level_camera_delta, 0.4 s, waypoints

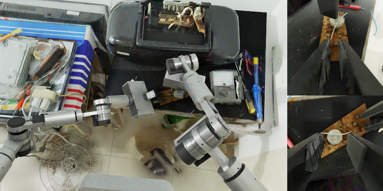R 144 1102 371, -4 100 1, -97 -4 24, 39. L 70 1134 352, 76 60 24, 31 0 -95, 13. Camera 1155, 0 95 30, 100 0 0

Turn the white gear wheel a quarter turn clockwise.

R498505499500498498499 L500500500500500500499
